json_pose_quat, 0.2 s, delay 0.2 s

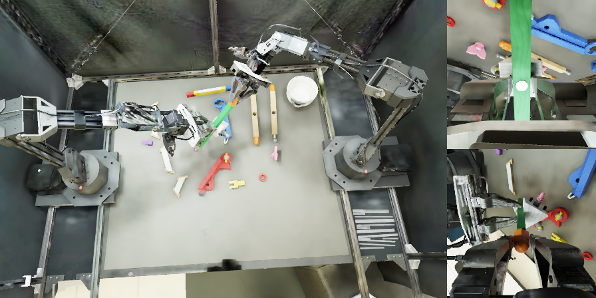R 167 -50 229, -44 59 -68, 12 -71 -70, 19. L 114 25 155, 18 -68 -71, 89 42 -18, 20. Camera -283 1 1022, 34 -1 -94, -5 -100 -1
{"right": {"position": [0.167, -0.050, 0.229], "rotation": [0.355, -0.904, -0.143, 0.188], "gripper": 0.019}, "left": {"position": [0.114, 0.025, 0.155], "rotation": [0.268, 0.464, 0.801, -0.269], "gripper": 0.020}}

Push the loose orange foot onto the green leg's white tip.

{"right": {"position": [0.164, -0.047, 0.226], "rotation": [0.355, -0.904, -0.144, 0.191], "gripper": 0.000}, "left": {"position": [0.115, 0.026, 0.156], "rotation": [0.268, 0.462, 0.801, -0.269], "gripper": 0.000}}
